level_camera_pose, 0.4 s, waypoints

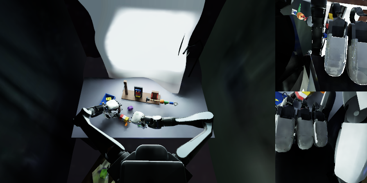R 21 1143 379, -17 87 -45, 84 -11 -53, 19, tips 43 99 72, 45 53 77, 22 79 11, 36 77 -2, 48 76 -19. L -173 1223 501, 47 77 -43, 70 -3 71, 24, tips 16 -98 82, 21 -47 81, 16 -73 18, 32 -72 8, 49 -71 -4. Camera 1248, 0 86 51, 100 0 0
R505786345483587455584489447019t500500500i500500500m500500500r500500500l500500500 L457806375547577457570497571024t500500500i500500500m500500500r500500500l500500500

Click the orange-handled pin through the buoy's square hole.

R519786342476581447579485440027t500499500 L457806376547577457570497571010t501500500
